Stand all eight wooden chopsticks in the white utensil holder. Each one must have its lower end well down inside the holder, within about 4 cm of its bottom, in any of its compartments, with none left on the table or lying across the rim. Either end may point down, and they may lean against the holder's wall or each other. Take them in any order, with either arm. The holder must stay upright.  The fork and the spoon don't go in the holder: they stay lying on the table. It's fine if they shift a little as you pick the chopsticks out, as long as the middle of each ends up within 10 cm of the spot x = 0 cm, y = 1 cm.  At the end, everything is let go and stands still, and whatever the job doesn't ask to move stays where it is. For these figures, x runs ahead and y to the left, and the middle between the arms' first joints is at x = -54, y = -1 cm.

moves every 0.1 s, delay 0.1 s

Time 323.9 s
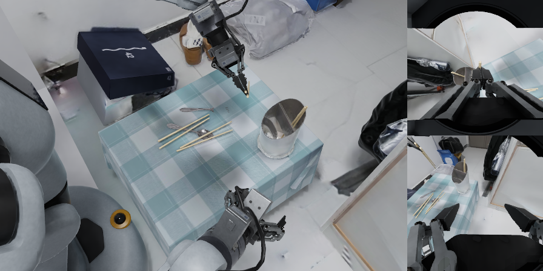C559 R536696325554560560575500433099e433649214 L535684393553559439415539463004e408623453

L559458506476477496497
L557463507475476496497
L556466507475476496497
L547475506478479497497e513532481
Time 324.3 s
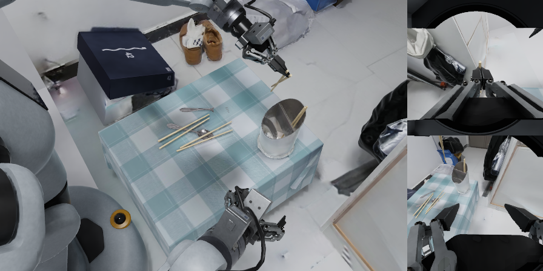C559 R536696325554560560575500433099e433649214 L559667394576534445436522426004e413632448

L540481504481482497497e512531480
L530487504484485498497
L522490503487488498497
L514493503492492498497
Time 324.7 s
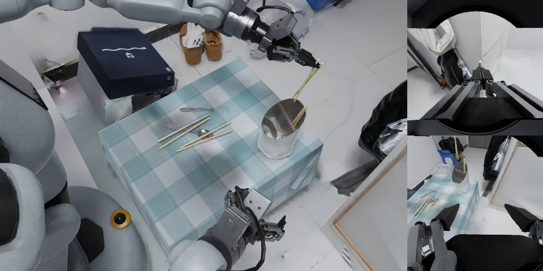C559 R536696325554560560575500433099e433649214 L573662395588520457455503411004e417641441

L509496502495495499497
L505496502497498499497
L502496501
L501497502
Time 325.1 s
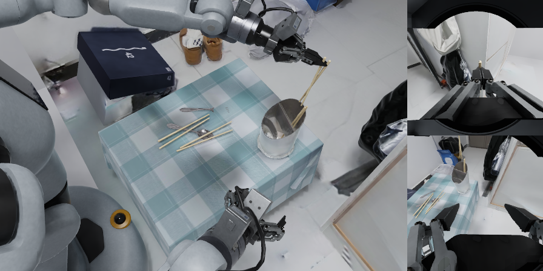C559 R536696325554560560575500433099e433649214 L575662395590517459459499409004e418644439

L500497501
L500496501
L500497500
L500498501
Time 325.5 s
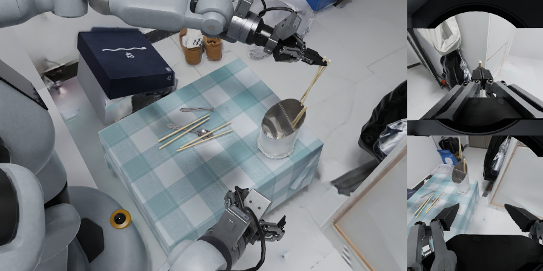C559 R536696325554560560575500433099e433649214 L575661395590517459459499409004e418644439

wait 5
L501506500
L501513500
L500526500
L498537499
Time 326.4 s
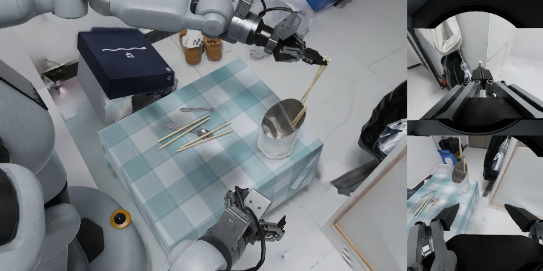C559 R536696325554560560575500433099e433649214 L575664396590515459459500409004e418646438

L496546501
L495550502
L495552502
L495552502
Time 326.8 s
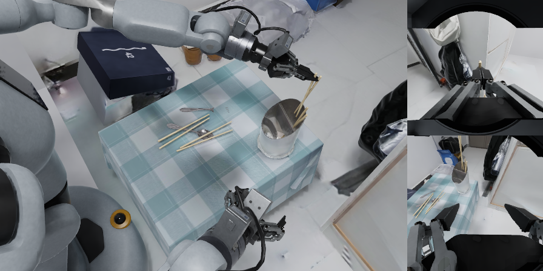C559 R536696325554560560575500433099e433649214 L574682397590516459459500409004e418651434

L495551502
L495552503
L495546503
L496539503
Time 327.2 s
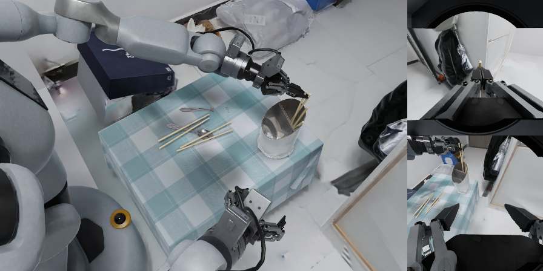C559 R536696325554560560575500433099e433649214 L572700397590516459458499409004e419657428

L497528503
L497522502
L498514501
L498511499
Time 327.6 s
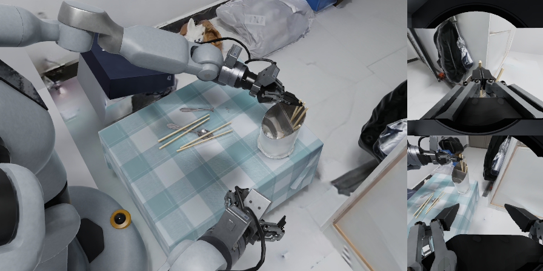C559 R536696325554560560575500433099e433649214 L571707398590516460459499409004e421659425

L499506498
L499504498
L499503498
L499503498
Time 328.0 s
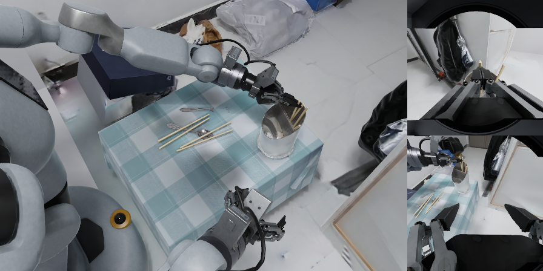C559 R536696325554560560575500433099e433649214 L571708398590516460459499409004e421660424

L499503498
L499503498
L500502498
L500501498
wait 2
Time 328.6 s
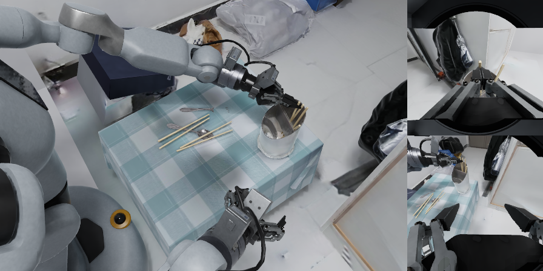C559 R536696325554560560575500433099e433649214 L571709398590517459459499409004e421660424

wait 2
L500500500500500500514
L500500500500499500511
L500500500500499500508
hold
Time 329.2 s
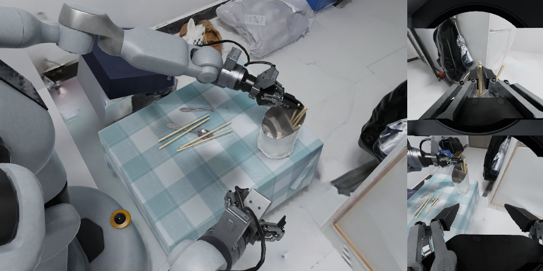C559 R536696325554560560575500433099e433649214 L571709397590516460459499409014e421660424

hold
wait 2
L491497504501501501500
L481494506502502501500
L469493506509509500500
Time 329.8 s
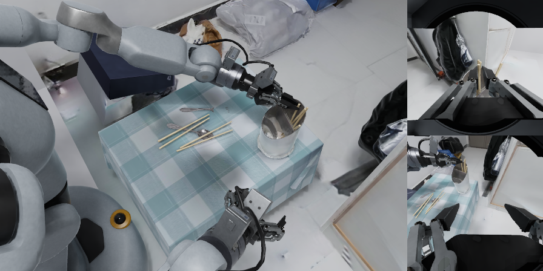C559 R536696325554560560575500433099e433649214 L567709400590518459459500409014e417658429

L461494498516516500500
L455497499521521501540
L452499498524524501540
L449504497525525501538
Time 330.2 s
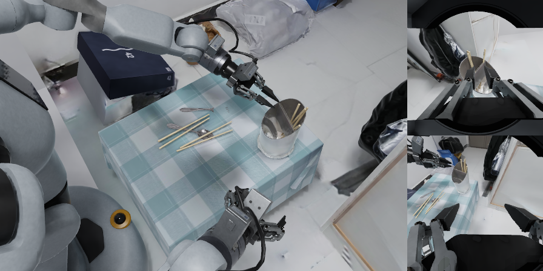C559 R536696325554560560575500433099e433649214 L548710401575535444435524428043e408650441

L446506495525525502519
L443510494525525502508
L442512492525526501500e482479517
L441516491525526502500e482483514
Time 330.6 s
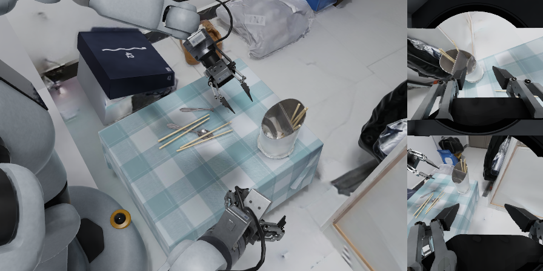C559 R536696325554560560575500433099e433649214 L524717402551560439414542469062e401639451

L441516489524526502500
L442516489524526502500
L442520489524526502500
L444522489524526502500
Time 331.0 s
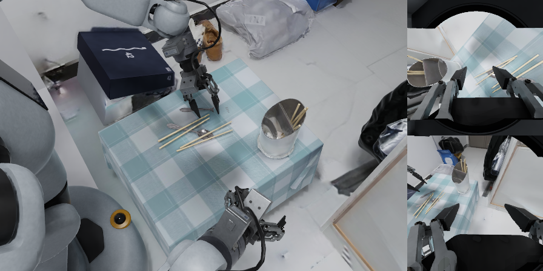C559 R536696325554560560575500433099e433649214 L499727401528583451411541518062e396632455

L445523489525526502500e494494503
L448524489525526502500e499498501
L452525486523525502500
L460523488521523503500
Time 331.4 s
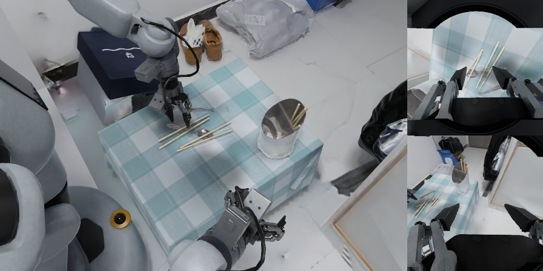C559 R536696325554560560575500433099e433649214 L477738400513597479425523562062e396629456

L469519490519521502500
L479515493515516501500
L482513494512513502500
L490508496508508501500
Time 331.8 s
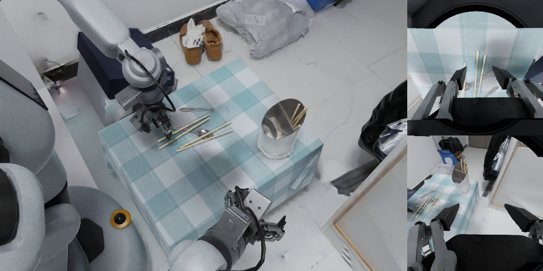C559 R536696325554560560575500433099e433649214 L467745399508600500442504581062e402630454

L494505496504505501500e504506497
L498502499502503500500e500505499
L500500497
L501499498
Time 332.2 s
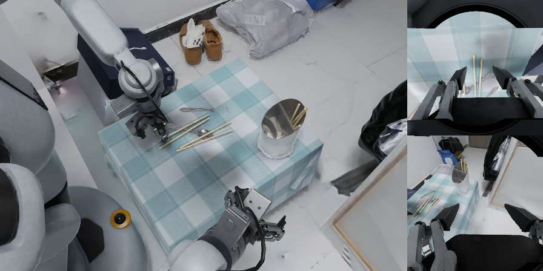C559 R536696325554560560575500433099e433649214 L466747399507600504446500584062e404631453

L501499498
L501499498
L501499498
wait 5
L501505500501500498480
L501510499502500497480
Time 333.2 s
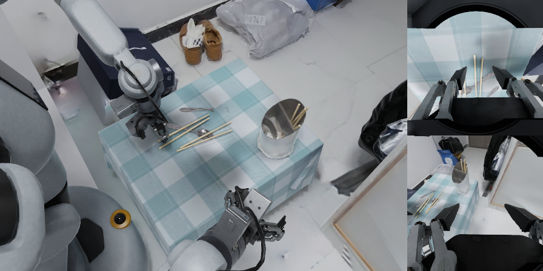C559 R536696325554560560575500433099e433649214 L467747399510599505446501584057e404632452

L499520498503500496486
L500526500503500495500
L499525501
L499521503
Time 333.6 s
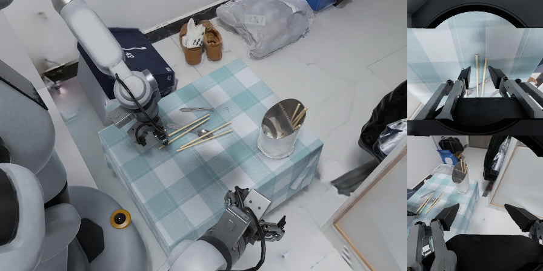C559 R536696325554560560575500433099e433649214 L467755398515599508446502584043e404636451

L502514503
L499511503
L499506501
L498503501
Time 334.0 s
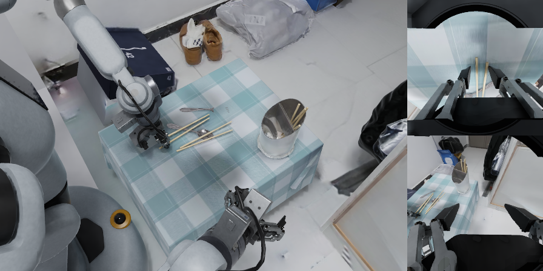C559 R536696325554560560575500433099e433649214 L468759399515598508446501584043e405638450

L499501501501500500460
L499501501500500500460
L498502501500500501469
L498502501500500501489
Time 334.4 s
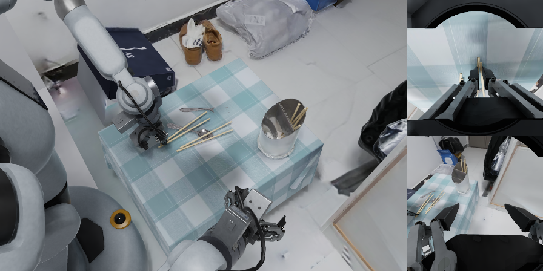C559 R536696325554560560575500433099e433649214 L468759399515599508446502584007e405638450

L499501501501500500494
L499500500500500500495
L499500499500500500494
hold
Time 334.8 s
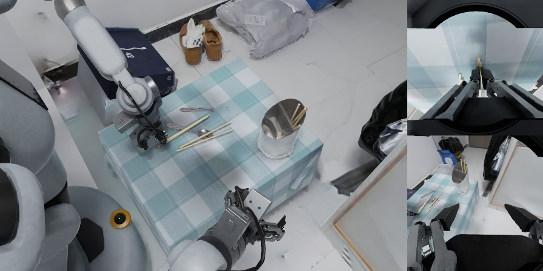C559 R536696325554560560575500433099e433649214 L468759399515598509446501584007e405638450

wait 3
L500494500500500500504
L501487500
L507472501497497500500
L514460501494494499500
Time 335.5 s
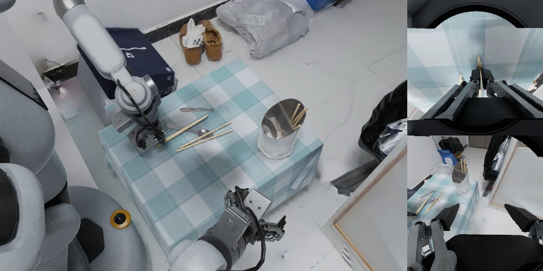C559 R536696325554560560575500433099e433649214 L467755398513599507445502583007e403636451

L527448501486487497500
L533442500479481497500
L543440504478478496500e475493510
L546443504478478496500e482500506
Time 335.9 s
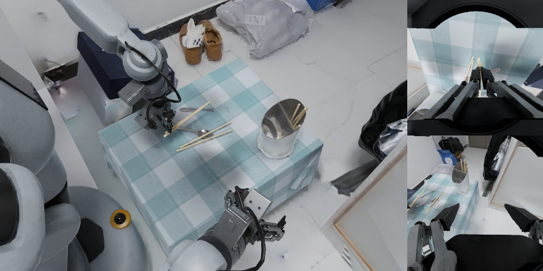C559 R536696325554560560575500433099e433649214 L479732397517597484427523564007e397630456

L546448504479478497500
L548451505479478497500
L552452505480479497500
L553453508481479497500
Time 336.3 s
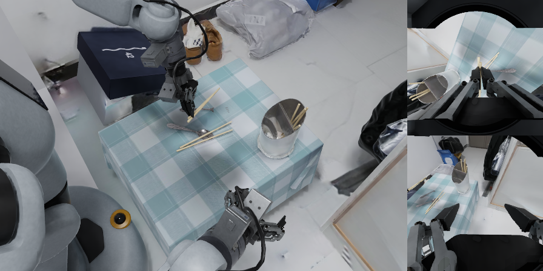C559 R536696325554560560575500433099e433649214 L497712396527588461413539529007e394631456

L554454506480480497500e510510494
L554454506480480497500e512513492
L554458505480480498500
L555459504480480498500
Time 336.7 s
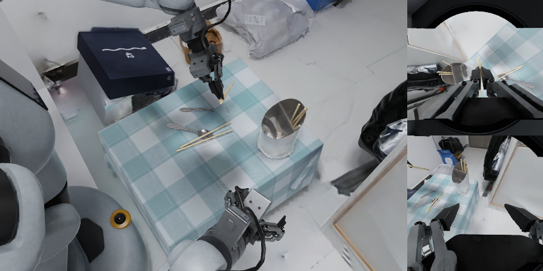C559 R536696325554560560575500433099e433649214 L519693395542573447411545490007e399634454

L557460505479479498500
L557461506479479498500
L558464506478478498500
L558464505477477498500e521523479
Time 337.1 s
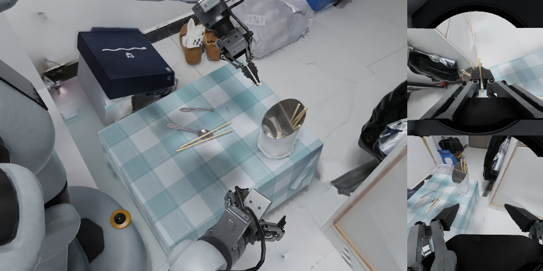C559 R536696325554560560575500433099e433649214 L542676395561554442421537452007e407639448

L556469505476477498500e521526476
L555471504475477498500
L546479505478479498500
L538484504481482498500
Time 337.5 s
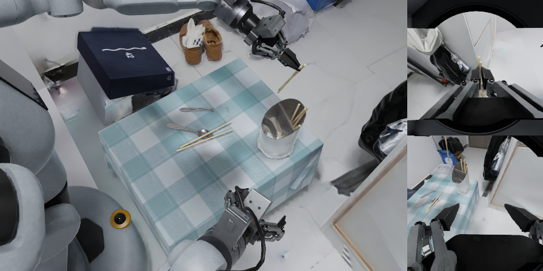C559 R536696325554560560575500433099e433649214 L565664396580534450443517420007e415648439

L528491503485485499500
L521493503488488499500
L513496502492493499500
L508498502495495500500
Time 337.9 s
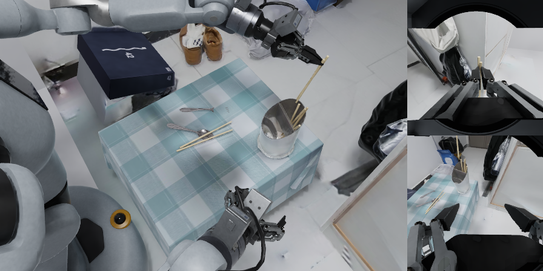C559 R536696325554560560575500433099e433649214 L574661396588525459457502410007e418654432

L505498503497497500500
L502498501e500496503
L501498501e500495504
L501499503
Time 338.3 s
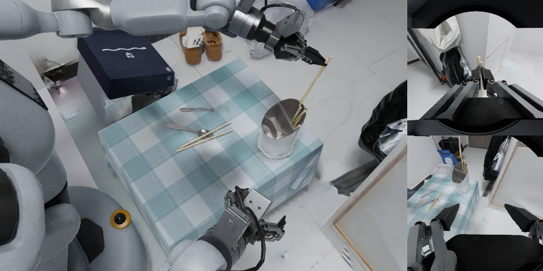C559 R536696325554560560575500433099e433649214 L575662396588524460459499409007e419655431

L501498503
L501498503
L500498502
L500498502
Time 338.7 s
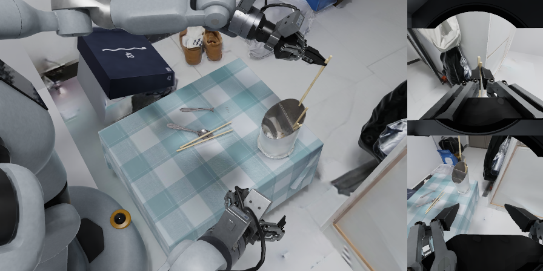C559 R536696325554560560575500433099e433649214 L575661396589524460459499409007e419654431

hold
hold
hold
hold
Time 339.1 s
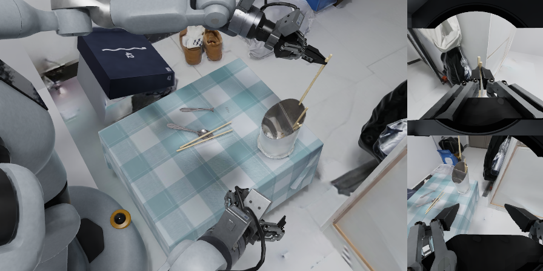C559 R536696325554560560575500433099e433649214 L575661397589524460459499409007e419654431

L500507500
L500513500
L498527500
L496537499
L495546499
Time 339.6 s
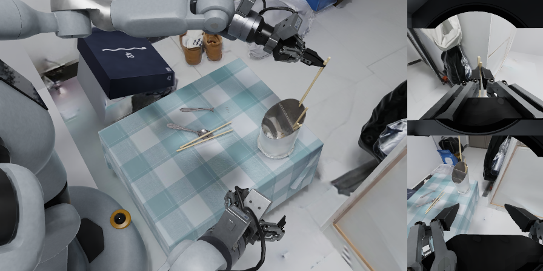C559 R536696325554560560575500433099e433649214 L574668397589523460459500409007e418656430

L495549500
L494552500e496509495
L494552501e497508494
L494552503
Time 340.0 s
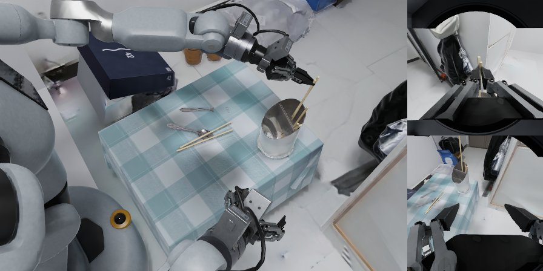C559 R536696325554560560575500433099e433649214 L573686398589523460459500409007e416660428

L494552503
L495546501
L495539501
L496528501
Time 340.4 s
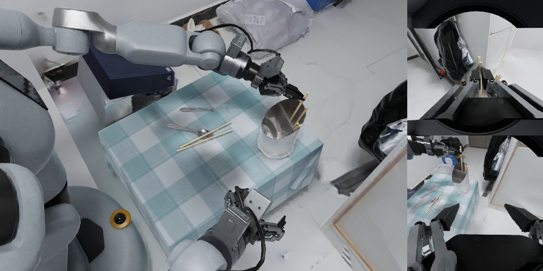C559 R536696325554560560575500433099e433649214 L571702399589523460459500409007e417663424

L497522500
L498514499
L498511498
L498507497
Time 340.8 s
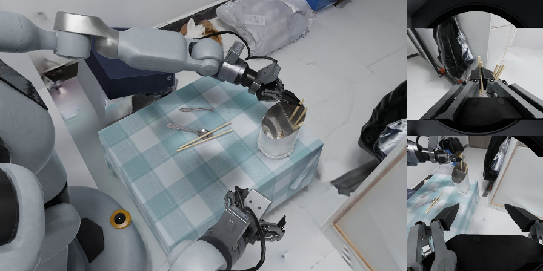C559 R536696325554560560575500433099e433649214 L571708400589523461460500409007e417664422

L499505497e501497503
L499503497e501497503
L499502500
hold
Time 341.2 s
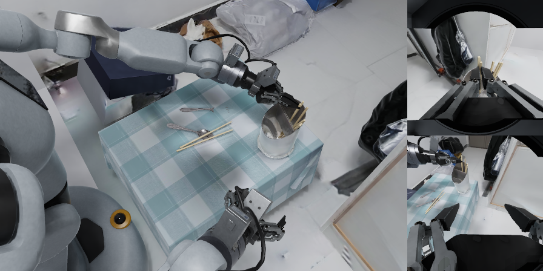C559 R536696325554560560575500433099e433649214 L570709399589524460459499409007e418664423

hold
hold
hold
L500500500500500500514
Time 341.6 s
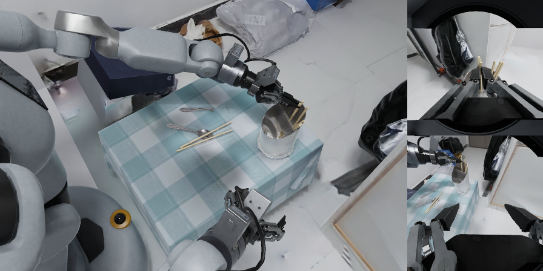C559 R536696325554560560575500433099e433649214 L570709399589524460459500409007e418664423

L500500500500500500511
L500501500500500500507
hold
hold
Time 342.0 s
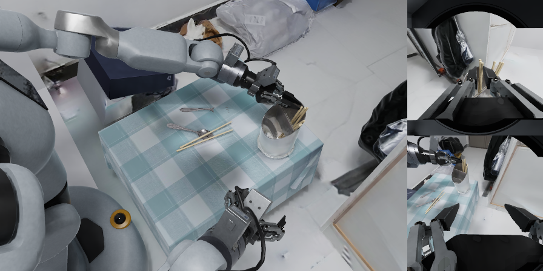C559 R536696325554560560575500433099e433649214 L570709399589524460459499409017e417664423

hold
L492496502501501500500
L483493504502502500500
L472493504508509500500
